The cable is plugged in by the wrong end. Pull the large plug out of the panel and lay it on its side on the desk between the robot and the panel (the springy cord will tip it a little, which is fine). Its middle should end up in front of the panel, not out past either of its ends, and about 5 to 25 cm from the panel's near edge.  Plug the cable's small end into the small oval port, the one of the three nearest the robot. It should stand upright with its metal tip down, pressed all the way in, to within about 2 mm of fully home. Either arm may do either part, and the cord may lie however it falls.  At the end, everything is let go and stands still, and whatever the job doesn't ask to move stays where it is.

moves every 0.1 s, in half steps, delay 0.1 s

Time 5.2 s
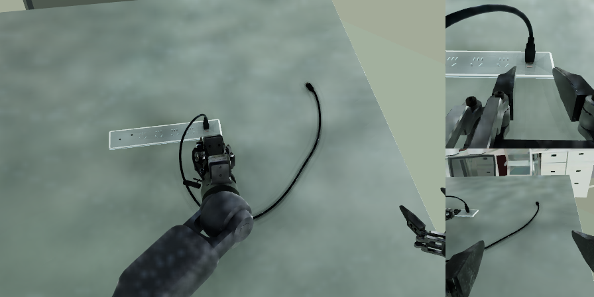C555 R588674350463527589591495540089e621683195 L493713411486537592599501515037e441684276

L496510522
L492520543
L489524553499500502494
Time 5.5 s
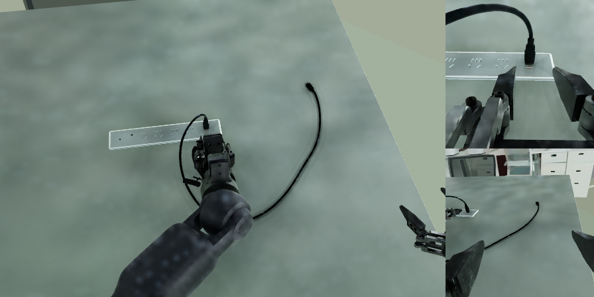C555 R588674350463527589591495540089e621683195 L493714413486537592599500515037e442684278

L489522549499500502494
L491514531
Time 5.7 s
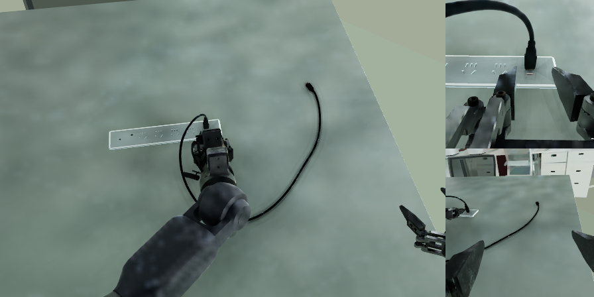C555 R588674350463527589591495540089e621683195 L492717420486537592599500515033e444682280

L493512525
L499510527e507482521
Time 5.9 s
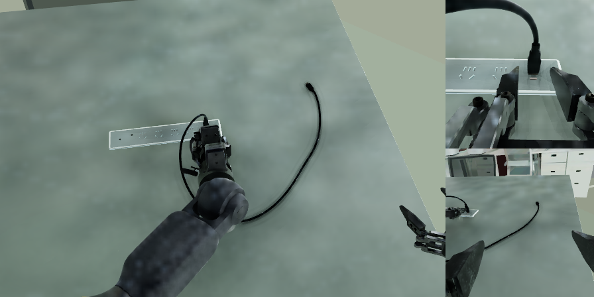C555 R588674350463527589591495540089e621683195 L491718422486538592599501515032e445681282

L497510526e504480522
L496506522
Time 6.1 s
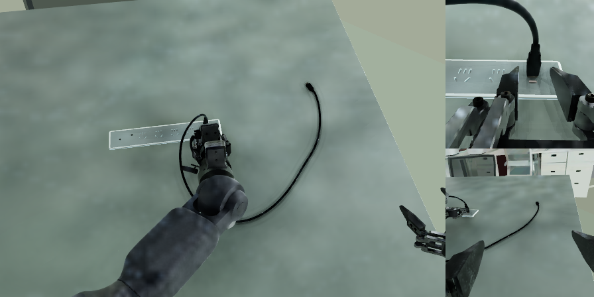C555 R588674350463527589591495540089e621683195 L491719424486537592599500515032e446680284

L500506516
L500506515
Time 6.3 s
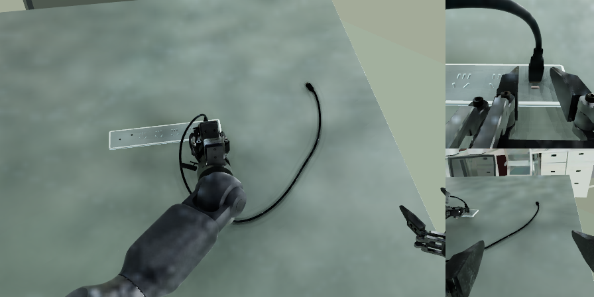C555 R588674350463527589591495540089e621683195 L491719426486537592599501515032e447679285

L500506515
L500506515
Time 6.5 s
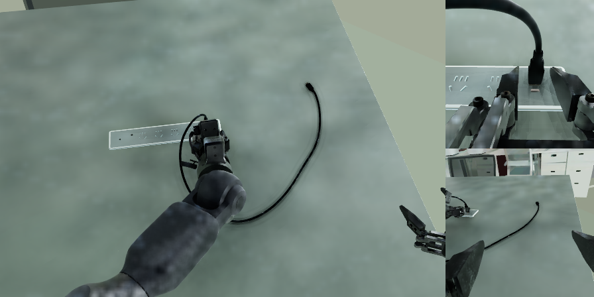C555 R588674350463527589591495540089e621683195 L490720427486537592599501515032e448678286

L500506515e501486513
L501502511e497484512
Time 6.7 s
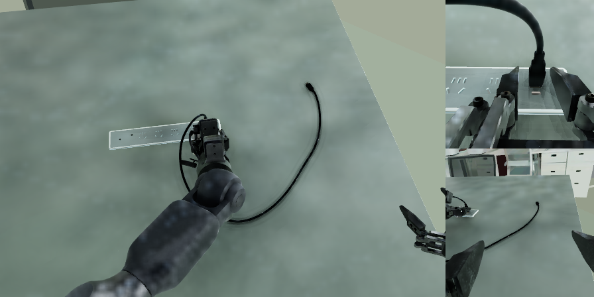C555 R588674350463527589591495540089e621683195 L490721429486538592599500515032e448677287

L501498504500502500468
L502500501500502500468
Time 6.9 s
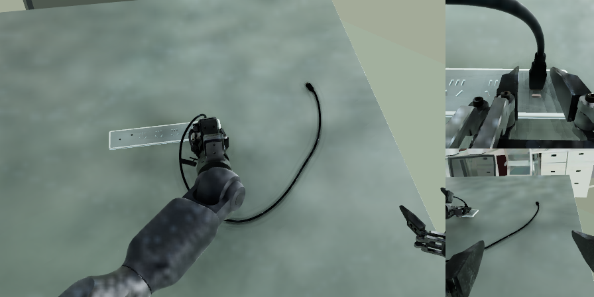C555 R588674350463527589591495540089e621683195 L490721430486538592599500515022e448676288

L500500500500502500479
L500500500500500500486
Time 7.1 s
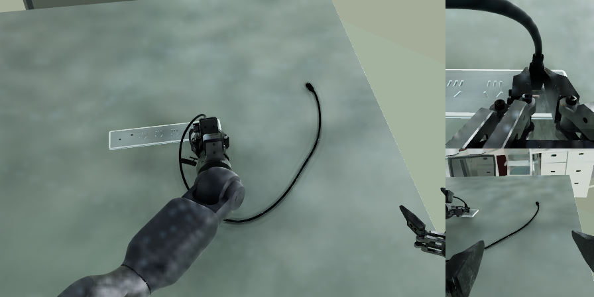C555 R588674350463527589591495540089e621683195 L490721430487538592599500514015e448676288

L500500500500500500486
L500500500500500500486
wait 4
L500494500
L499486502
L499476502
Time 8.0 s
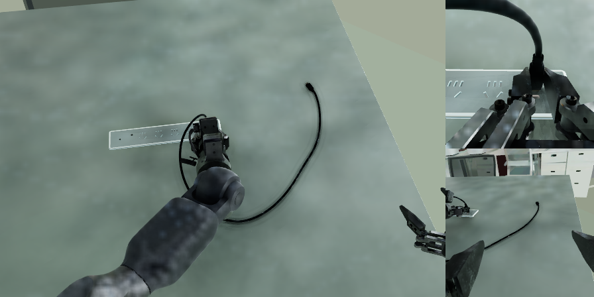C555 R588674350463527589591495540089e621683195 L491720429487538592599501514015e448675288

L499468502
L499456502
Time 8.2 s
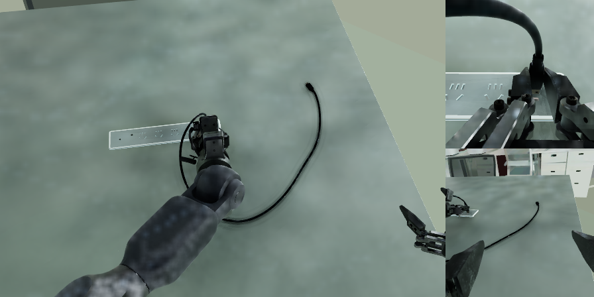C555 R588674350463527589591495540089e621683195 L491718430487538592599501514015e447675288

L500448500
L502460501
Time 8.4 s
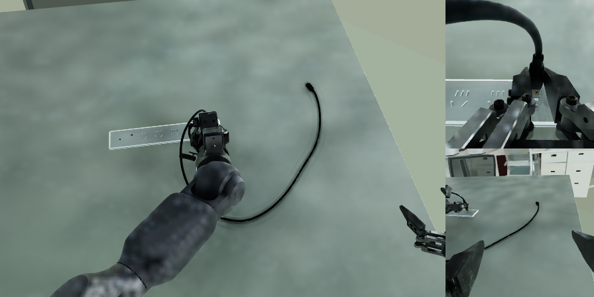C555 R588674350463527589591495540089e621683195 L490715429486538591599501515015e446674289

L502480501e492488506
Le495492505
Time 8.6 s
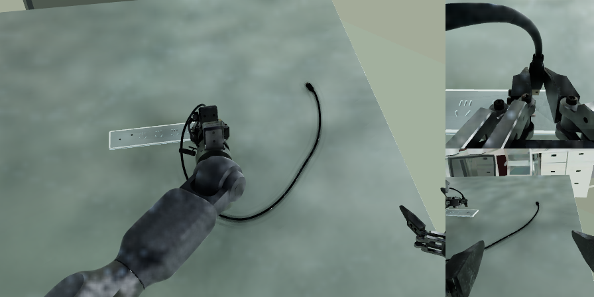C555 R588674350463527589591495540089e621683195 L491711430487538592599500514015e445673289

L498498501
hold
